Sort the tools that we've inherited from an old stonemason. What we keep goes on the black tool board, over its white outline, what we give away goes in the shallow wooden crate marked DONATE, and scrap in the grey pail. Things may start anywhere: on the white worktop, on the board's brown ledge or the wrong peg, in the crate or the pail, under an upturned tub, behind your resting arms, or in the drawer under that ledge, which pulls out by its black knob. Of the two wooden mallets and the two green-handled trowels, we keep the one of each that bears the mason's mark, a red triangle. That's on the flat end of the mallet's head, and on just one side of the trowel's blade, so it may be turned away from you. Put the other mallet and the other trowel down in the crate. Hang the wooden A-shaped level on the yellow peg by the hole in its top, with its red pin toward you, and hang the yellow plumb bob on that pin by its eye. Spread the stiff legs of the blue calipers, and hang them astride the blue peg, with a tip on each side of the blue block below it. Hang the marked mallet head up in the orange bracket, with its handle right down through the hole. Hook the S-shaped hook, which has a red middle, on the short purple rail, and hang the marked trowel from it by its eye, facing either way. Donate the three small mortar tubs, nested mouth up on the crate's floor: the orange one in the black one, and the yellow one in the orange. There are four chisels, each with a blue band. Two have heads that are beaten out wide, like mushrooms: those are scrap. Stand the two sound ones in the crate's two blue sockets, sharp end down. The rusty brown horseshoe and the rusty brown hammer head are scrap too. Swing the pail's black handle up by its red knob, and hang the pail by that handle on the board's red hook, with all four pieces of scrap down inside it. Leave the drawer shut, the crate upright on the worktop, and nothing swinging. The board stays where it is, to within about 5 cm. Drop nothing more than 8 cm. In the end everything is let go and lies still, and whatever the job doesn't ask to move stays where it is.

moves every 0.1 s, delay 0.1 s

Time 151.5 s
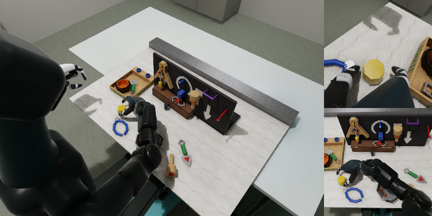C550 R448722436430569517510485598064e485687346 L409680438570569479542485590026e323687395

R502501500500500499460
R504499502500501499460
R503499501500501500462
R503499501500500500464
R502499501500500500464
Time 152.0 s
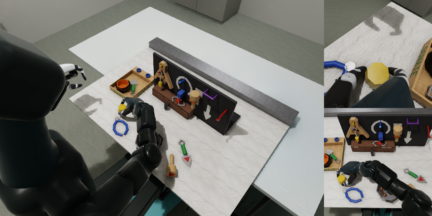C550 R446723435430569516509486599041e486687347 L409680438570569479542485590026e323687395

R501499501500500500464
R500487500
R499477500
R500470500
R501469500
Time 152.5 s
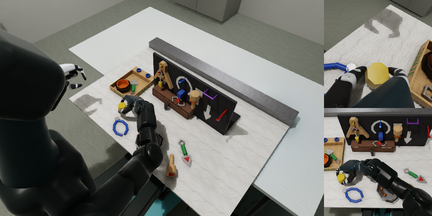C550 R447718435430569516509486599041e487686347 L409680438570569479542485590026e323687395

R502480500
R501491500
hold
hold
hold
